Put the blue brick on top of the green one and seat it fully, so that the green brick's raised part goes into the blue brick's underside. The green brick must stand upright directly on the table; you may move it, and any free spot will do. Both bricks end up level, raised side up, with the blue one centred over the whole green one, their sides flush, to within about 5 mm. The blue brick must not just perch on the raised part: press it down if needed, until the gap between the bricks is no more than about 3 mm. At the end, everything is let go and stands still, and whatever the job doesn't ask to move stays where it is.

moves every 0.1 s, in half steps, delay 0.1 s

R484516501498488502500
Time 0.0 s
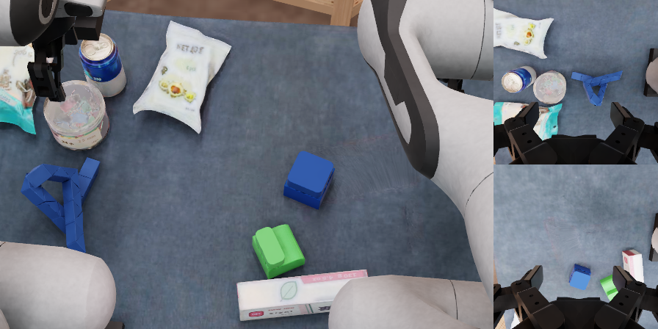C564 R566735389501600500492500400085e554649271 L441736399500600498492498400085e429649283

R470530500496478504500
R448556504497466508500
R440568506495456510500
R434584505493450513500
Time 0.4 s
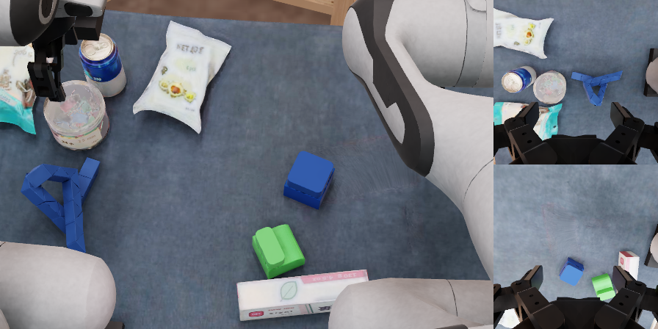C564 R558743388498600497513497401085e557648275 L441736399500600498492498400085e429649283

R432588505493446513500
R434592507495444514500
R434592505495444512500
R440594506493446513500
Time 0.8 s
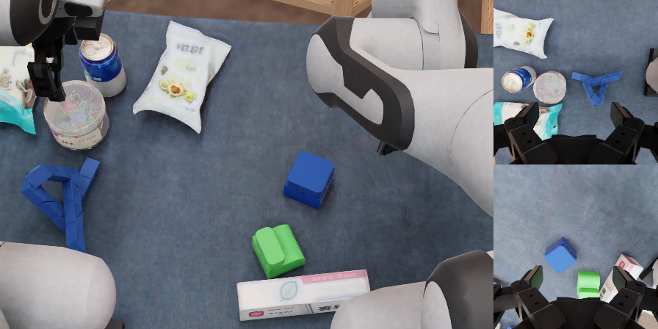C564 R544762389492599489553495415085e561643291 L441736399500600498492498400085e429649283

R442596506493446513500
R450588508493450513500
R458580507495456510500
R470562506495466508500
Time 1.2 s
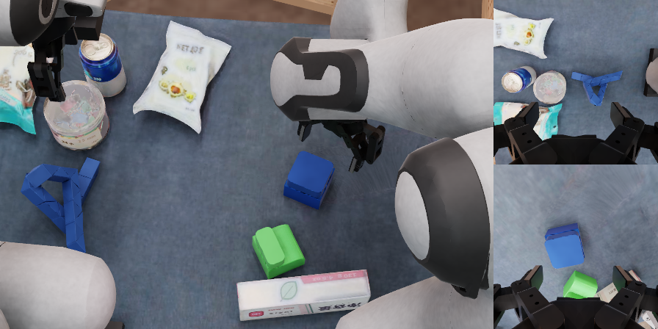C564 R533782389490598480582497443085e557642313 L441736399500600498492498400085e429649283

R480552505497472508500
R490532505498482506500
R494520504500490502500
R496508502
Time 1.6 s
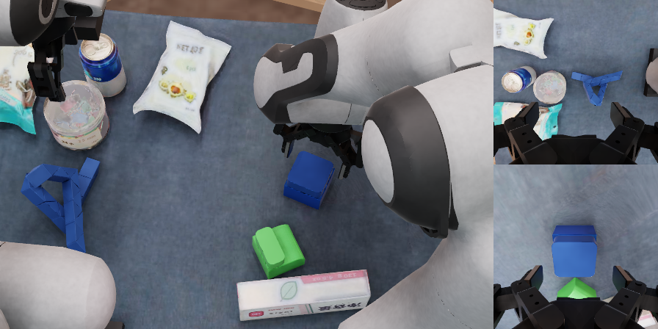C564 R529791389490597476591499458085e552644325 L441736399500600498492498400085e429649283

R496504502
hold
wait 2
R498520500500502500500
R494538500500504500500
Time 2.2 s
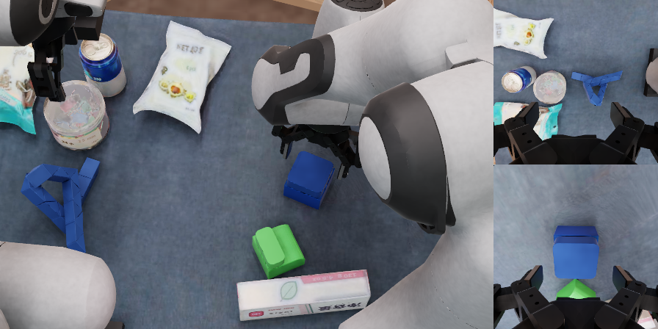C564 R529792390490597476591499459085e551644327 L441736399500600498492498400085e429649283

R494554500
R496554502
R498546502
R500540502
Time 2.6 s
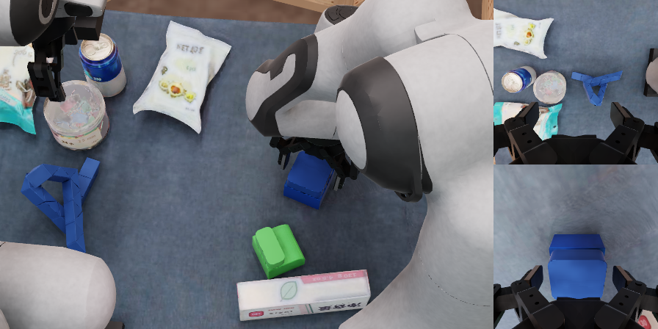C564 R528804389490597476591499458085e547648337 L441736399500600498492498400085e429649283

R498528502
R500522502
R498510502500500502460
R500504500500500502460
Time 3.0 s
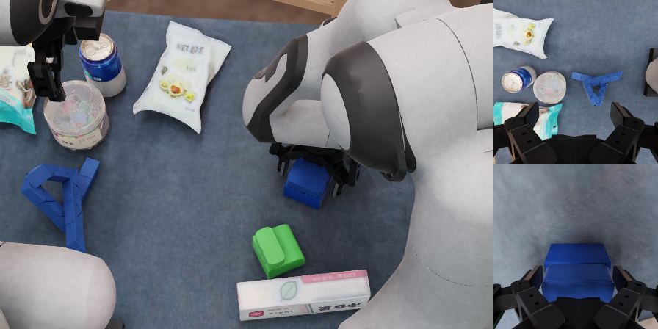C564 R528808389490597476591499458083e545650341 L441736399500600498492498400085e429649283

R500500500500500502460
R500500500500500500460
R500500500500500500460
R500500500500500500460
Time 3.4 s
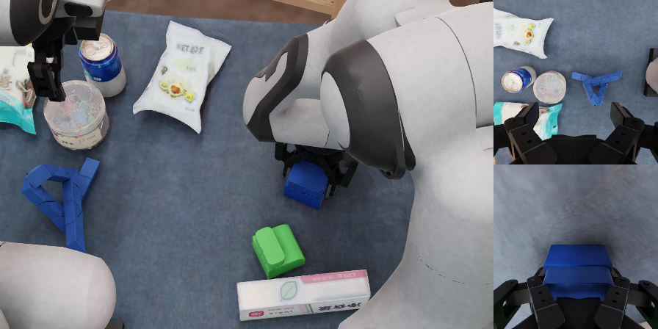C564 R528809390489597476591500458061e545650342 L441736399500600498492498400085e429649283

R500500500500500500460
R500484500500492500460
R500468500500484500490
R498438496500474500490
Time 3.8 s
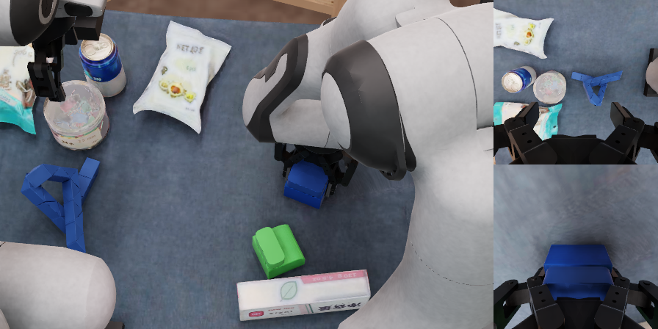C564 R528807390490597476592500462061e546650340 L441736399500600498492498400085e429649283

R499422490498468500490
R492414469498460498490
R484414451500452500490
R470450422500452500490
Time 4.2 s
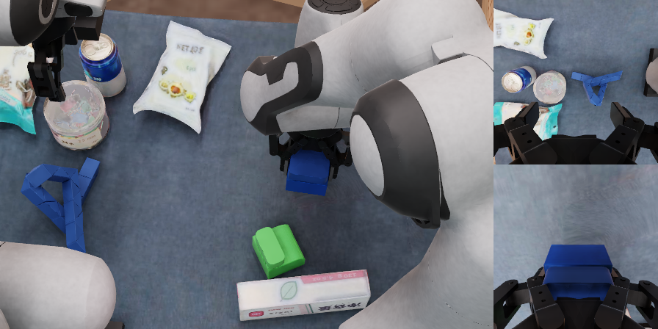C564 R526791386497596474599500489061e550644326 L441736399500600498492498400085e429649283

R463484404500454500490
R463510406500456498490
R464504420502460500490
R474504442500470500490
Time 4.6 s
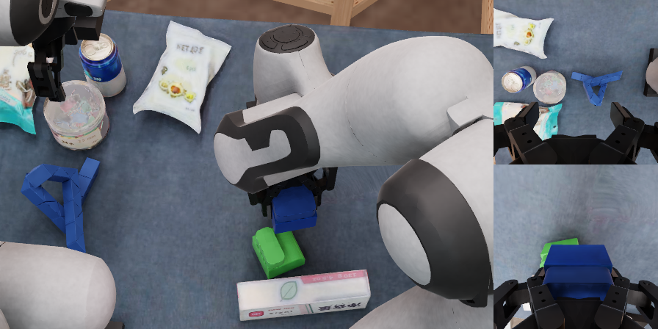C564 R518788368507596474597500524061e553642312 L441736399500600498492498400085e429649283

R481510455500478500490
R490516477500486502490
R495516488500492502490
R500510498
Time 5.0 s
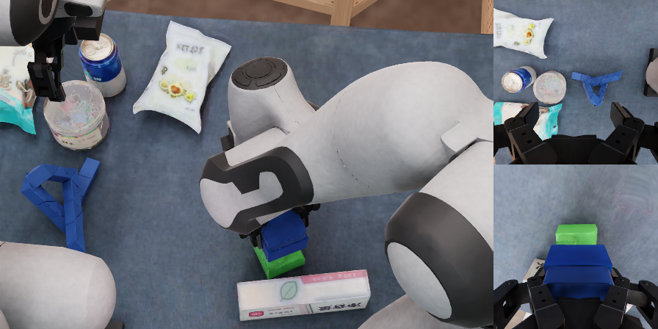C564 R515790360511596476592500538061e553641309 L441736399500600498492498400085e429649283

hold
hold
hold
hold
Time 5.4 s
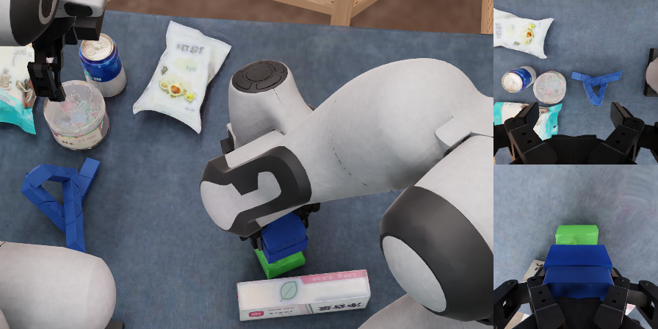C564 R515791360511596476592500539061e552642310 L441736399500600498492498400085e429649283

hold
R500504500
R500510500500498500490
R500510500
R500512500
R500512502
R500516502
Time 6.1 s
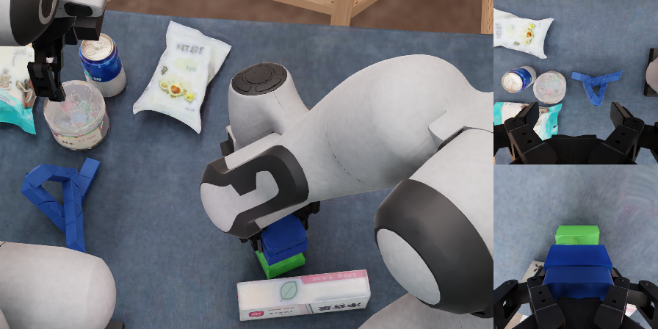C564 R515793360511596476592500540061e551642312 L441736399500600498492498400085e429649283

R500518500
R500516500
R500512502
R500514502
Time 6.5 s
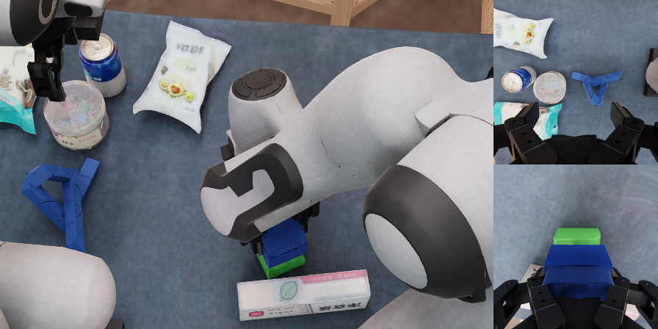C564 R515796360511596476592500540061e549642315 L441736399500600498492498400085e429649283

R500516502
R500514502
R498512502
R498510502
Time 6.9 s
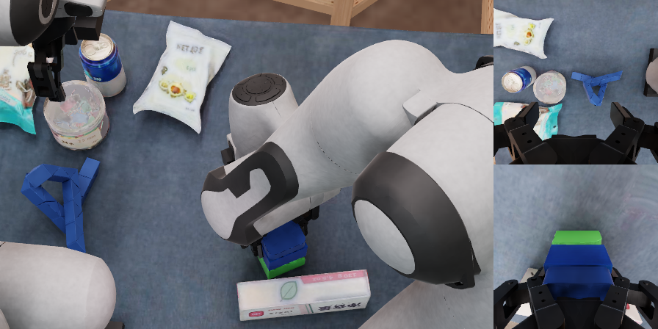C564 R515798360511596476592500540061e548643318 L441736399500600498492498400085e429649283

R500512500
R500512500
R500500500
hold
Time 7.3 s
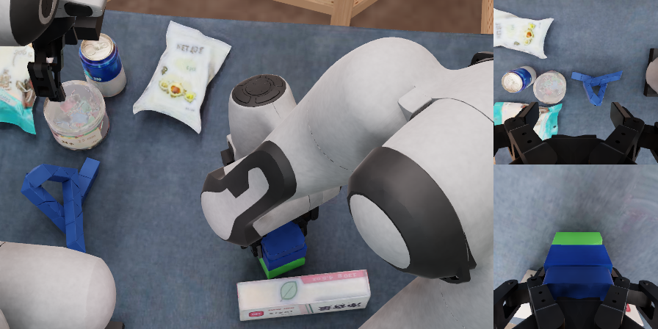C564 R515799360511596476592500540061e547643319 L441736399500600498492498400085e429649283

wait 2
R500500500500500500524
R500500500500500500524
R500498500500500500524
R500498500500500500517
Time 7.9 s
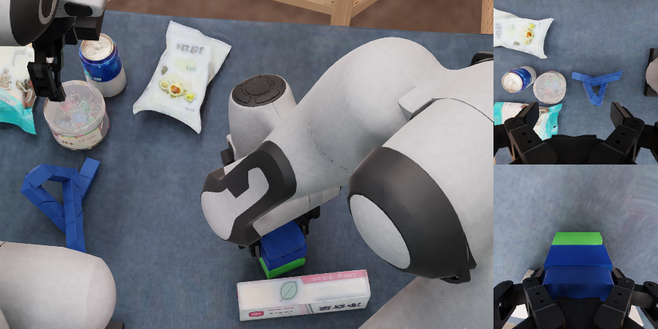C564 R515799360511596476592500540077e548643318 L441736399500600498492498400085e429649283

R500472500500500500508
R500446500
R502418500
R504412498
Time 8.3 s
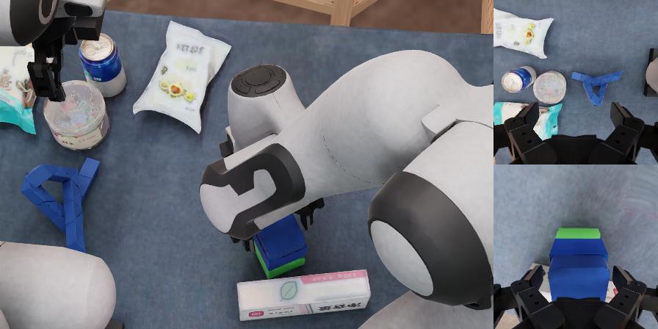C564 R515791360510596476592500540085e552642311 L441736399500600498492498400085e429649283

R504428498
R502446500
R502478502
R502494502
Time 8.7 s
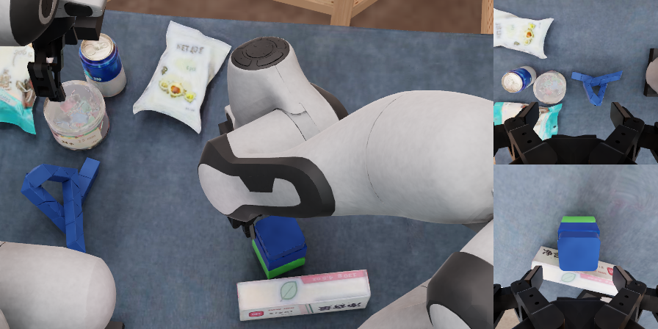C564 R515778360510596476592500540085e560642298 L441736399500600498492498400085e429649283

hold
hold
hold
hold
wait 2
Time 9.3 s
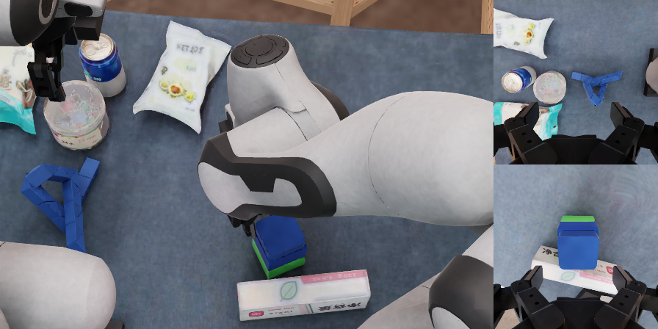C564 R515778360511596476592500540085e561642297 L441736399500600498492498400085e429649283

hold
hold
hold
hold
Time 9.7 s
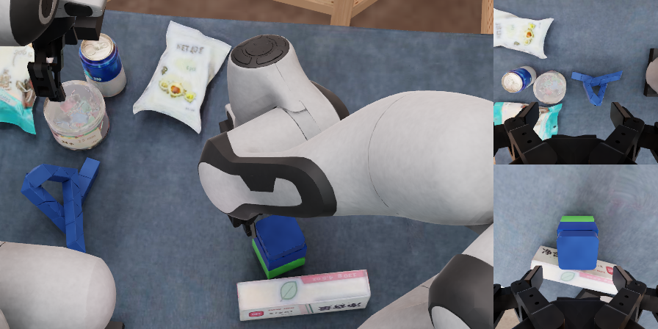C564 R515778360511596476592500540085e561642297 L441736399500600498492498400085e429649283

hold
hold
hold
hold
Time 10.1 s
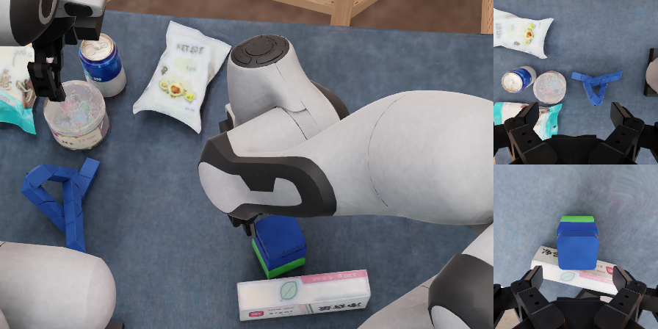C564 R515778360511596476592500540085e560642297 L441736399500600498492498400085e429649283

done
